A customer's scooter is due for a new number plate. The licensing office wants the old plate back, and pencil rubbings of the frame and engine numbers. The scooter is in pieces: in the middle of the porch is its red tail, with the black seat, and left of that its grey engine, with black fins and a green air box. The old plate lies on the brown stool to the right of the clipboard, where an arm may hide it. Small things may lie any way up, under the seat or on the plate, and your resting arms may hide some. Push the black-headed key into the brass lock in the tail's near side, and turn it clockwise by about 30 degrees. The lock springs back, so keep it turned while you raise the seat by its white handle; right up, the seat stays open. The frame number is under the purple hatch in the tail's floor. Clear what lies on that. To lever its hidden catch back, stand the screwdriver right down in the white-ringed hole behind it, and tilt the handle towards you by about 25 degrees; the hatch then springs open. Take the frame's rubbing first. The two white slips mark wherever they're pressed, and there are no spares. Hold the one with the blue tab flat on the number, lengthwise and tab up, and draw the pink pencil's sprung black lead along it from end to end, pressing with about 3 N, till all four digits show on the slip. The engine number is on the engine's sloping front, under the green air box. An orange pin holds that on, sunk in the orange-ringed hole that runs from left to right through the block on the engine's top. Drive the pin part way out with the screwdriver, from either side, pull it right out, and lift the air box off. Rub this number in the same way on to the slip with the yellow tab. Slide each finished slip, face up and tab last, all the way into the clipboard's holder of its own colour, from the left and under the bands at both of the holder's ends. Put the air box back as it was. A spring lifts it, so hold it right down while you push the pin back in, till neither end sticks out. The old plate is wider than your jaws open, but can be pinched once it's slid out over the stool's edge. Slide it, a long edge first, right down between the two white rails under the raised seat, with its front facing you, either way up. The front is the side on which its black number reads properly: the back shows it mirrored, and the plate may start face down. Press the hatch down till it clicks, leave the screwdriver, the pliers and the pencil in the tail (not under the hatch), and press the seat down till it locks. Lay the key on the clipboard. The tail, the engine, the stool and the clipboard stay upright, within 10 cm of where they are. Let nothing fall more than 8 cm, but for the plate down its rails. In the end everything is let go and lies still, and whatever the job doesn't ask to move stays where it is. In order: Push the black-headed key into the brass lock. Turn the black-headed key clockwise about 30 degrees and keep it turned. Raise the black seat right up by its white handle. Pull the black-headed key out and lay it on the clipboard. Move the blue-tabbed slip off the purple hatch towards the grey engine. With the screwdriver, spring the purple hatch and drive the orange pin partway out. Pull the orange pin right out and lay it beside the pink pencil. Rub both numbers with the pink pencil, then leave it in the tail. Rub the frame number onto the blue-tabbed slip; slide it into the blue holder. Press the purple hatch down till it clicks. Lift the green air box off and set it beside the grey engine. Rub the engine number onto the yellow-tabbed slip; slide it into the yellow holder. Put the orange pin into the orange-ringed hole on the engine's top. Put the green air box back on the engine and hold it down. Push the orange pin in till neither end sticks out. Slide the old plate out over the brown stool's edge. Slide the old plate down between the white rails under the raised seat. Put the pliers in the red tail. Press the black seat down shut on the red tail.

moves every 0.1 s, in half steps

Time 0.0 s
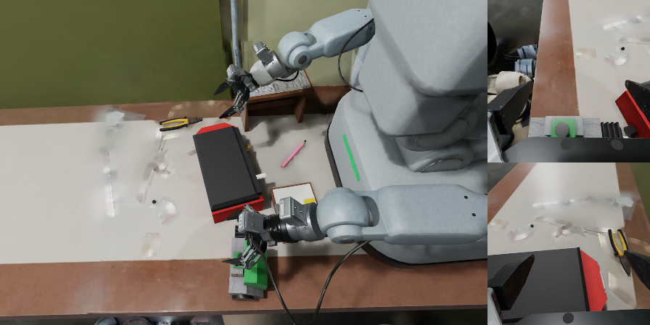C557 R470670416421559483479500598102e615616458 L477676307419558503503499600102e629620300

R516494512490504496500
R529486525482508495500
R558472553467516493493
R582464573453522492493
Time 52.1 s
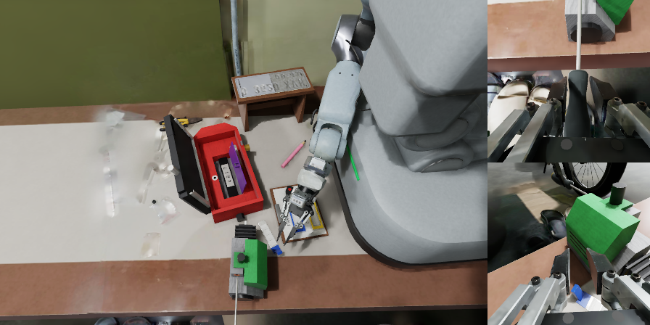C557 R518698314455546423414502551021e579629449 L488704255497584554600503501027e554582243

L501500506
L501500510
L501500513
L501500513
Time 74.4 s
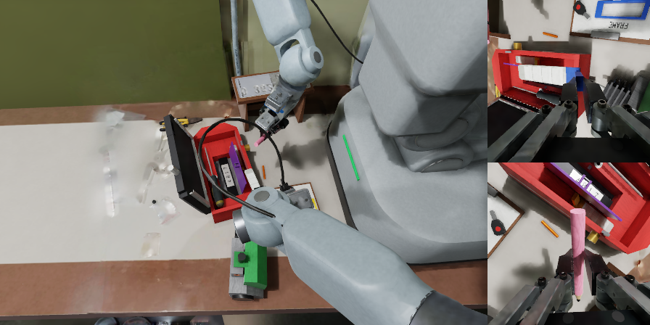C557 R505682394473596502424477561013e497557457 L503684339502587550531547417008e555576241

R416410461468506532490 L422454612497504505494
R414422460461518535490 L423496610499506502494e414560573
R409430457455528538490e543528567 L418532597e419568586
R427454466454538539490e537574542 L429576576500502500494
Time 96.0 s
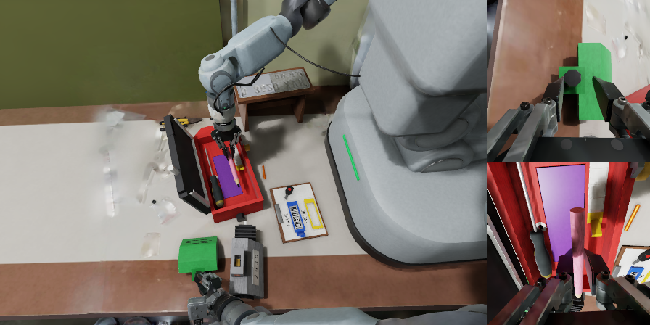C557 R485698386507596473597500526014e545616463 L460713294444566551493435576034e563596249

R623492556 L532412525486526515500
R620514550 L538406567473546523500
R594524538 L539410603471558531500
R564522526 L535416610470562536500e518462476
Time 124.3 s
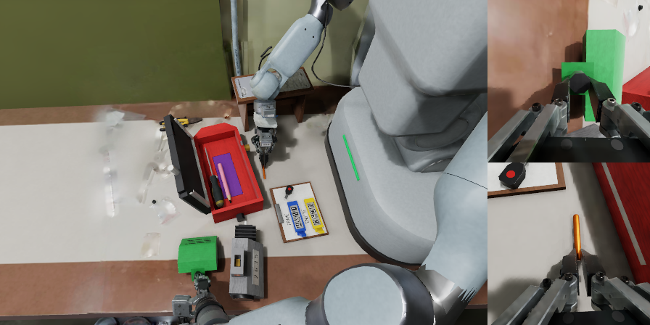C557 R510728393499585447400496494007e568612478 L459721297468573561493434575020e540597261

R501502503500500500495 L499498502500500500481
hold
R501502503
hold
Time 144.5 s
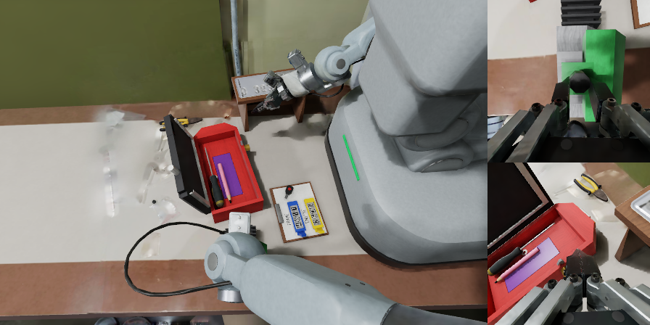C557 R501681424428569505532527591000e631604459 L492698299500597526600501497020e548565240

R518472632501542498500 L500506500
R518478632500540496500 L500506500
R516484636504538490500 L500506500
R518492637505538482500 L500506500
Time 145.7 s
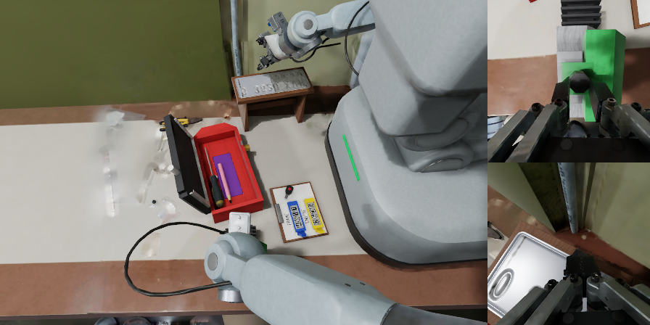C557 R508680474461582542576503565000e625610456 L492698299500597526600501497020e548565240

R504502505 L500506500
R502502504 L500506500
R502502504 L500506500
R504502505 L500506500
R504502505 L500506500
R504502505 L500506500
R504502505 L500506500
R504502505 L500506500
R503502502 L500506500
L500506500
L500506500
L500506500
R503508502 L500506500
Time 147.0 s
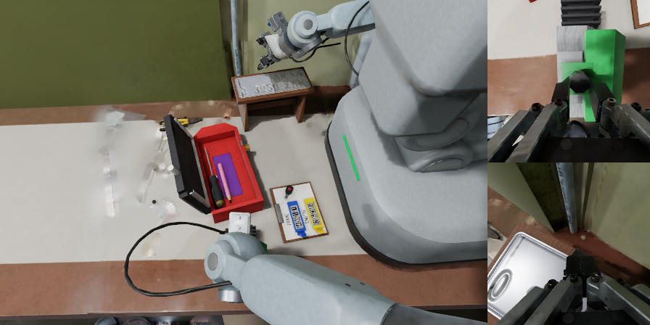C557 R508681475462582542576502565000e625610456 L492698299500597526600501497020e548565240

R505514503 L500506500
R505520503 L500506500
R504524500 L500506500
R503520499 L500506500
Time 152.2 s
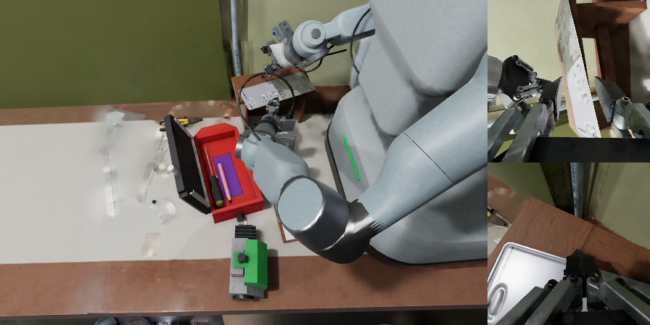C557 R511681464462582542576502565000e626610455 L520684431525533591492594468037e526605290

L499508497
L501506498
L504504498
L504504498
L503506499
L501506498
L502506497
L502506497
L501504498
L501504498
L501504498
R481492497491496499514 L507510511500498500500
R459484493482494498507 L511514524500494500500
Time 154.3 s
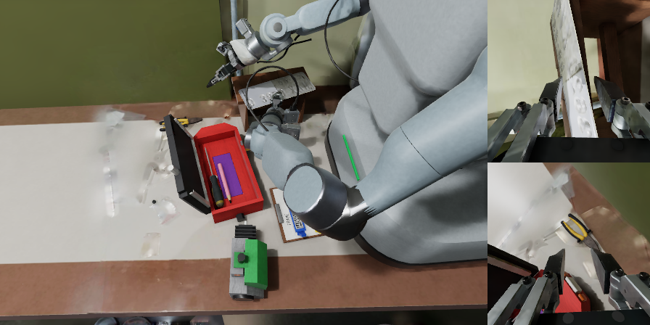C557 R460679450426567496532540586035e601613472 L524689445522533592494594467037e530613301

R407576460524462525519 L500506504
R409586464530460519513 L499504502
R415598484536460506515 L498504499499500502463
R425612495541458495510 L498502499499500502463
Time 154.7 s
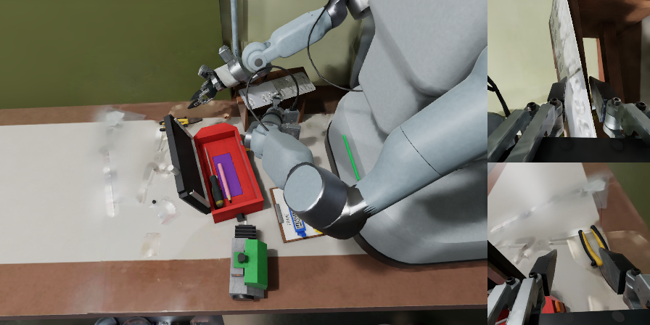C557 R441695443421559486498520598054e581616473 L524689445522533592494594467019e530613301

R437616524538460474506 L499500502500500500475e511508498
R453622544536466454500 L500504500500500500490e513510499
R464584553527478460500 L500508496498498499491
R480558539515488469500 L499510494497500501491
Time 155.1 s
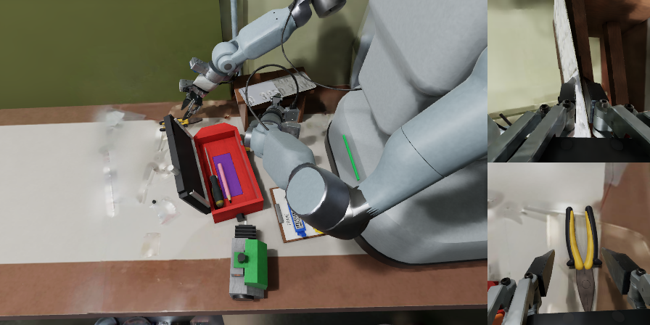C557 R431712448440578485480503598057e557615472 L524688446521532592494595468010e532614301

R499538523509494482500 L499510494
R502514508503500495500 L499510494
R508508498 L500510493
R507508497 L500510493
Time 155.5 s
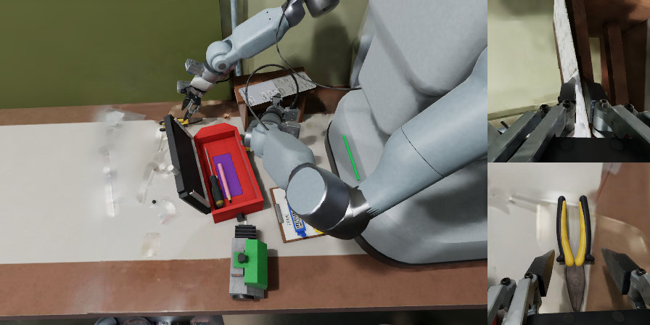C557 R431717451446583487478501597057e551614471 L524688446522532592494595468010e532614301

R505506496 L499510494
R503504495 L499510494
R504504498 L499510494
R504504498 L499510494
R504504498 L499510494
R504504498 L500510496
R504504498 L500508496
R504504498 L500508496
L500508496
L500508496
L500508496
L500508496
L500508496
L500508496
L500508496
L500506496
L500506496
R497504501 L500498493
R496510500 L499488490
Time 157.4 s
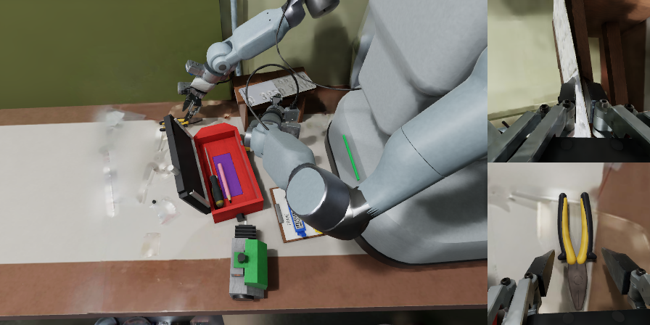C557 R431718451446583487478501598057e551614471 L524688445522533592494594468010e532614300

R491518499500500500506 L499468483
R489524498500500500506 L499450478
R489528498 L498440470
R490528501 L500436467
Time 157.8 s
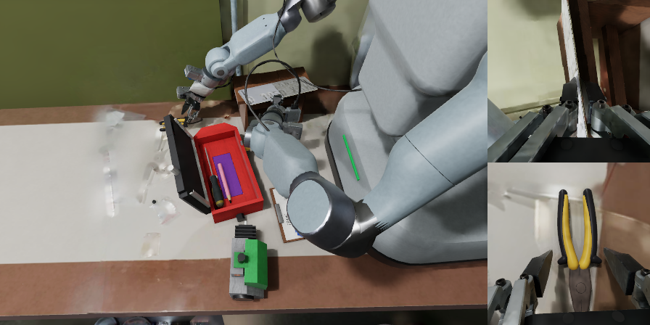C557 R429723450446583486478502598062e548615467 L523682438521535591494594466006e531610292

R490524501 L500448474504500500494
R491522504 L502458485
R492518502 L502470497
R496512502 L500480504
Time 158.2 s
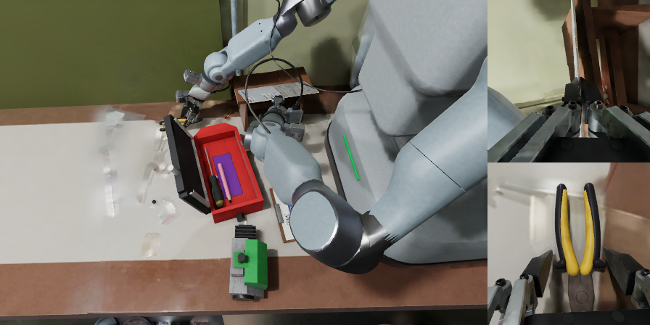C557 R428727450446583487478502598062e544616463 L524678434521535591493594466003e531608286

R496504502 L499482509
L499482509
R497498501500500500460 L499482509
R498498499500500500460 L499482509
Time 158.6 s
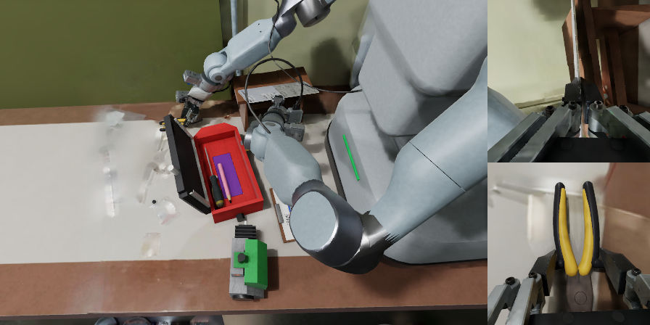C557 R428727450446583487478502598045e544616463 L523678434521535591493594466003e531608286

R498498499500500500460 L499482509
R497498501500500500463 L500486507
R497498501500500500463 L501490506
R498498499500500500463 L502492504
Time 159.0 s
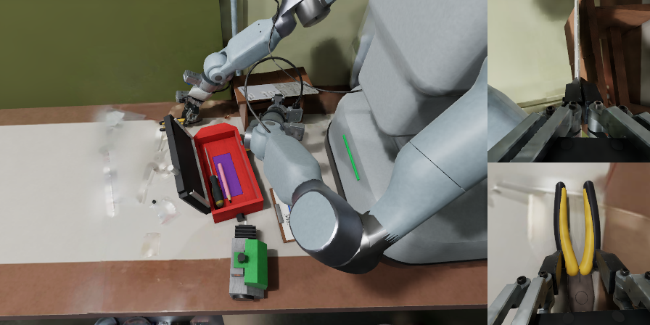C557 R428727450447583487478502598039e544616463 L523677434521534592493594466002e531608286

L501494503
L499496502
L499496502
L499496502
L499496502
L501496503
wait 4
L495492490
L488486478
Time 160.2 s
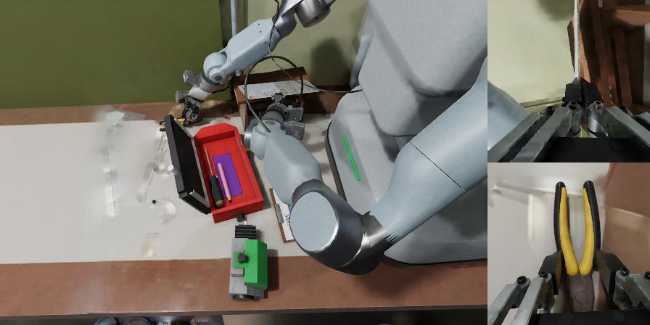C557 R428727450447584487479502598039e544616463 L523675434521533592493594467002e531607284

L469474452499498497499
L458462436500496496499
L438458426502488482499
L430460423504480467499
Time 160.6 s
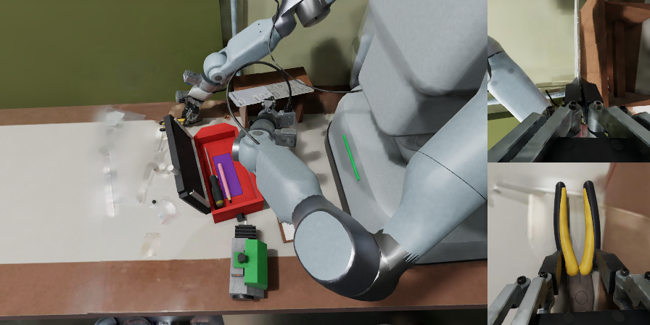C557 R428727450447584487479502598039e544616463 L514667421519530594506595469002e531601275

L423466423501476461499
L423470423499474457499e501458453
L429468432496476455499e493450458
L442476435489478453499
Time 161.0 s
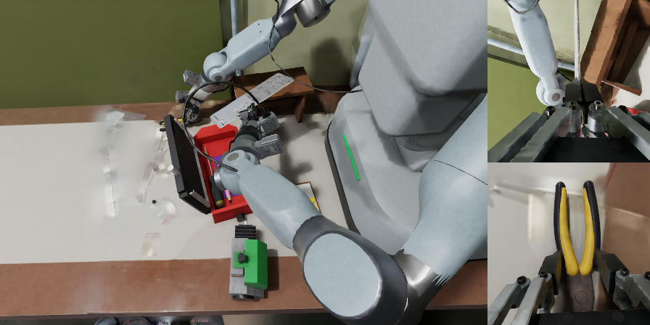C557 R428727450447584487479502598039e544616463 L498659406510526596544586473002e532593265

L453474444488480455499
L458474450486480455499
L461474457483480456499
L465472461481482455499
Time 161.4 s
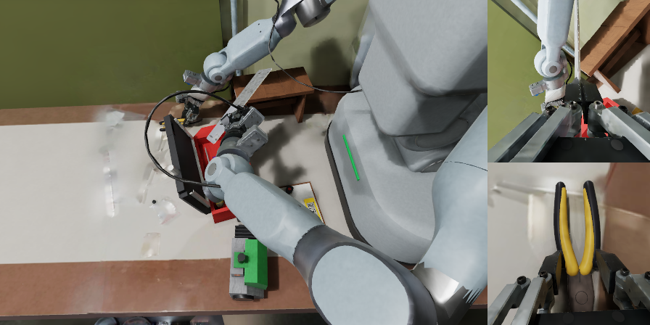C557 R428727450447584487479502598039e544616463 L489654397505533594575561475002e531584259

L469474466478482456499
L468476468476482456499
L469478471475482458499
L465478473472480461499e488470497
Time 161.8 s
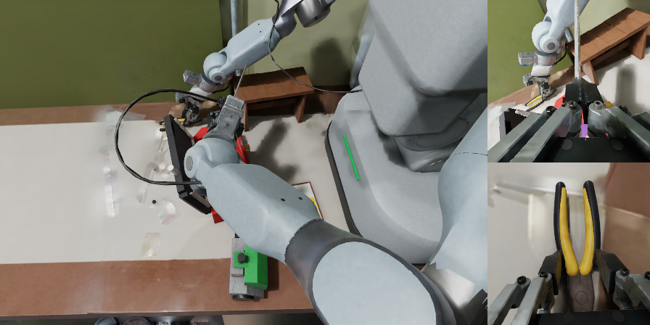C557 R428727450447584487479502598039e544616463 L483650390505549587594527479002e528575257

L459480474470478462499e483474504
L456478477469476464499
L443482474468474468499
L435488468467472470499
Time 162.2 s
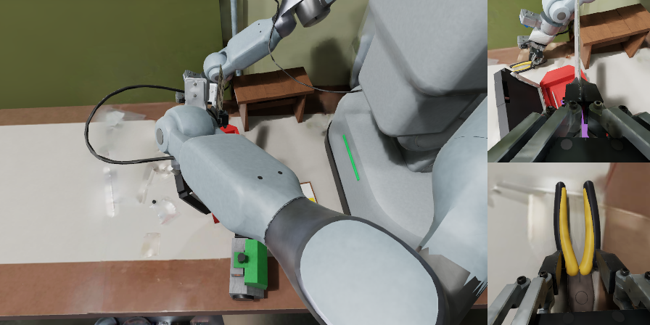C557 R428727450447584487479502598039e544616463 L474647384506567574600497495002e522569260

L416496461467468474499
L402500457466464479499
L395506453474466486499
L391512452479468492499
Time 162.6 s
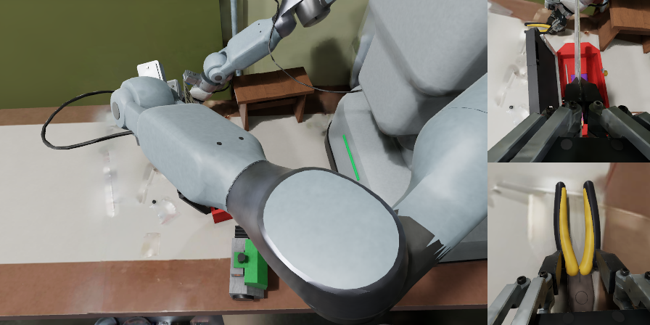C557 R428727450447584487479502598039e544616463 L456648376501581559596483521002e515563268

L419528460488478493499
L444536476496490495499
L470536484499496494499e482486524
L482528487e484480518
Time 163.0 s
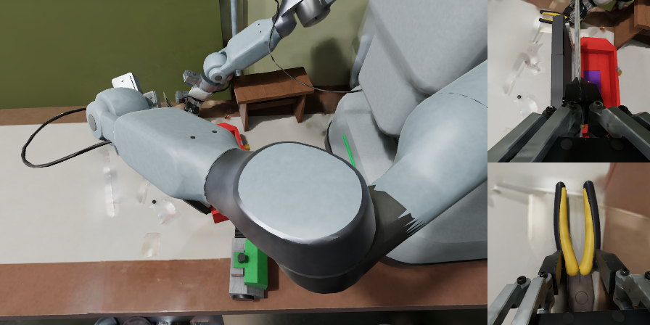C557 R428727450447584487479502598039e544616463 L447653373500582557594480528002e511562274

L488514485
L494506491
L498502496
L498502496
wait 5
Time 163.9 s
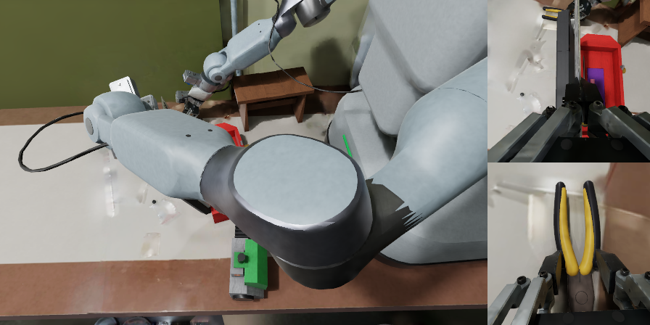C557 R428727450447584487479502598039e544616463 L445654372500583556594481529002e510561274

L498502499
L497504498501500498499
L490510496
L486514496500500496499e486488522
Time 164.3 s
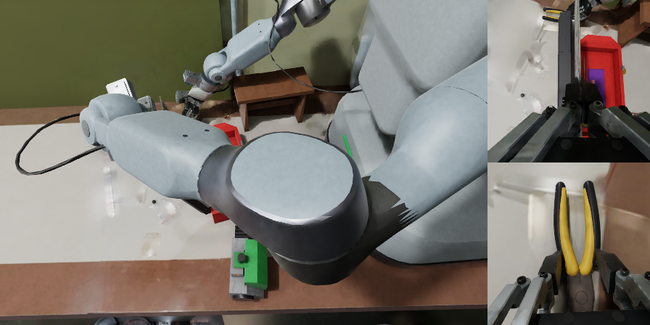C557 R428727450447584487479502598039e544616463 L444655372501582557594479528002e509561276

L490520496e486488522
L491520492498500499499
L499520494
L503522499499500497499
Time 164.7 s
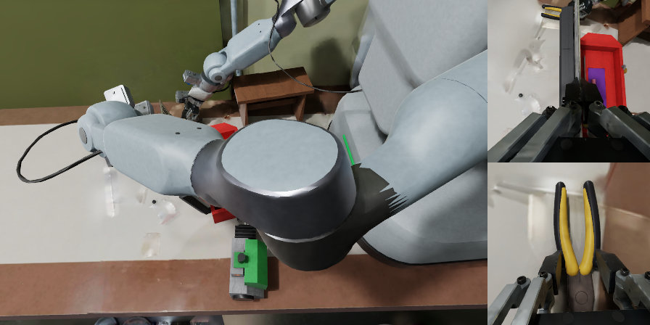C557 R428727450447584487479502598039e544616463 L443658371503582557593478528002e508560279

L503522499
L503522499501500498499
L504524498502500497499e494500513
L506528499500500496499e492500516
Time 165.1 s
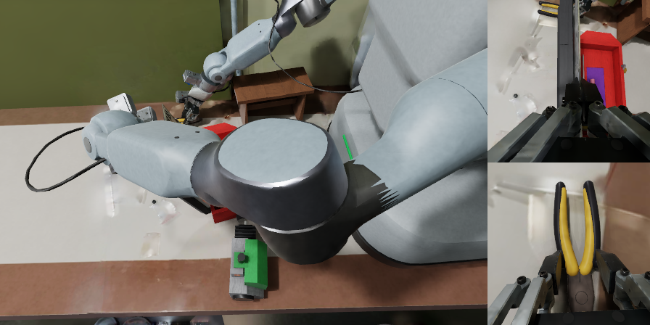C557 R428727450447584487479502598039e544616463 L444663372505581558593475528002e507562281

L504526498499500494499
L503526499502500494499
L504524498
L504518498
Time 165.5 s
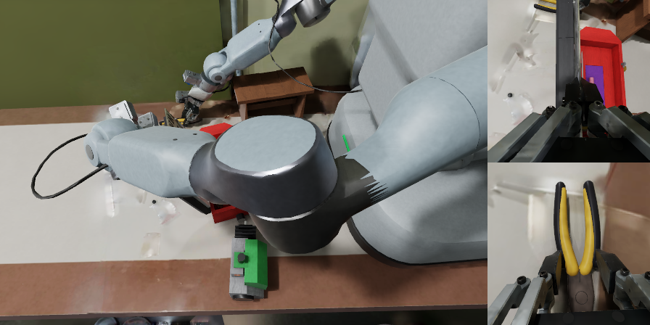C557 R428727450447584487479502598039e544616463 L445667372507581559592472527002e506564283

L503508499
L500504500
L500504500
L500504500
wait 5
R502488501 L501500498500500500516
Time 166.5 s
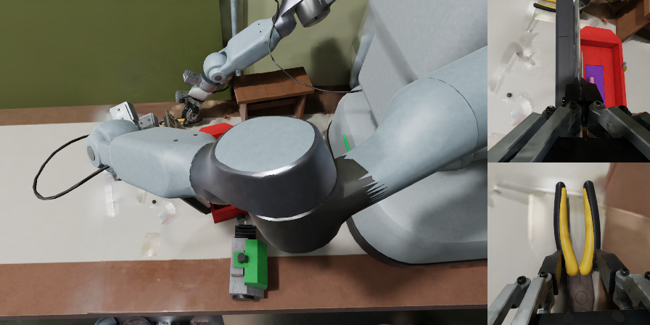C557 R428727450447584487478502598039e545616464 L445667372507581559592472527003e506564283

R506478502 L500500500500500500516
R513450501498502503490 L500496496501500498513
R522430499496502507490 L500490493
R531408491484508521490 L498480485
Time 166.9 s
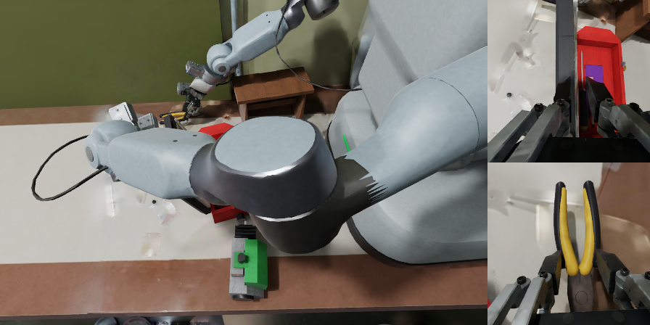C557 R431715451442580486481504598039e554614471 L445666371508580559592471527017e506564283

R540394482473516535490 L497470479
R552398474470512540490 L499466476
R553398465471506543490 L501466477
R549398455475498543490 L504462472505486503507
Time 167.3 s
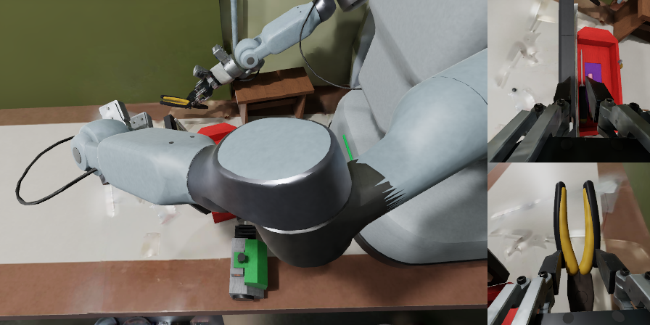C557 R440694445420555476485520597039e577613478 L444660366505580559591472529018e509560277

R550404447478490543490 L506460468512474507507e548480412
R547416433485476543490 L519454467520464513517e578494384
R547426426494468543490 L526450469525456516513
R544446415503456540490 L538472470528452515519
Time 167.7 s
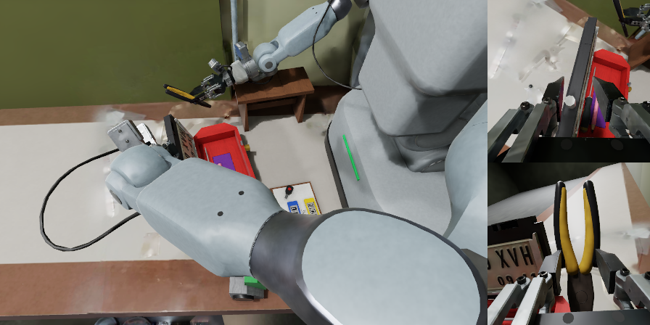C557 R448676430414523455459519589039e586611479 L442652356476570567581477554036e525561256

R544468407513448536490 L539496475530452516513
R536488409523444531490 L539542480526460512508
R531500413528444527490 L533574481521466508500
R530514419532444520490e443508493 L524568489513478506500
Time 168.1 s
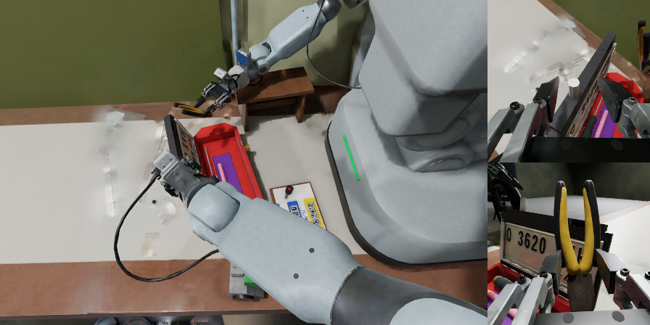C557 R456673410436516425424492564039e577612479 L447660352450555567566474571046e540570246

R531524420537442516490e442506491 L517550492506488502500e523540501
R530534427540446511490 L503520495504494500500e513522501
R532540430542446508490 L501504498
R545552436546448498490 L498496499
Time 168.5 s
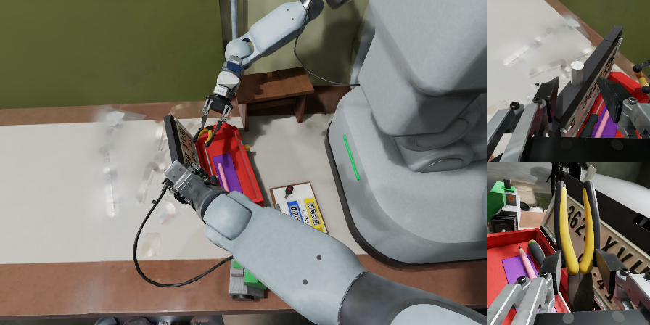C557 R464681395469539414406473522039e564611478 L448665351447553566563472573046e543575246

R547556440549452493490
R556562448552456485490 L499496502
R562566454553460479490
R567572464551468471490
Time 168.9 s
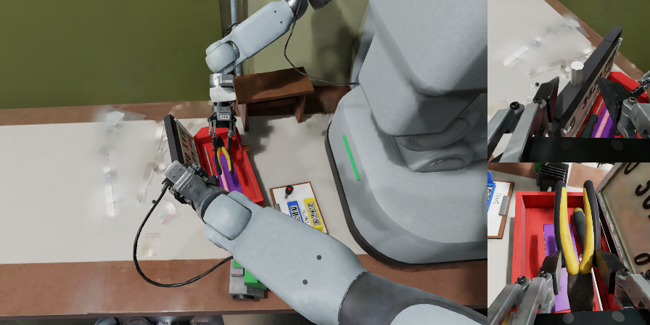C557 R476696386502573432403486483039e550610475 L448665351447553566563472573046e543575246

R568574472549476467490
R542570486531488481490
R518560495511496493490
R508558510505500496490
